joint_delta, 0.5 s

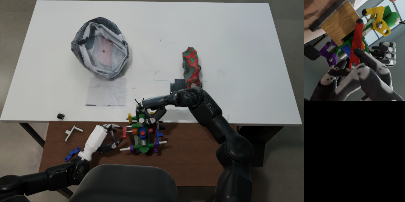R joints -72 -25 56 39 24 -15 54, 453 15 175, -79 57 -23, 58 82 3, 19, tips -74 91 151, -80 134 160, -83 101 130, -110 121 131, -96 103 84. L joints -38 45 -78 -4 -8 -4 54, 431 94 105, 8 -100 6, 80 9 60, 32, tips 65 95 155, 70 149 160, 74 111 130, 101 133 132, 88 112 84. Camera 28 -40 1102, 49 2 -87, 5 -100 1

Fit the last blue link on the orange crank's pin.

R497504503510499498505481t500500500r500500500 L508485517499505516485468t500504499i499492498m500500500
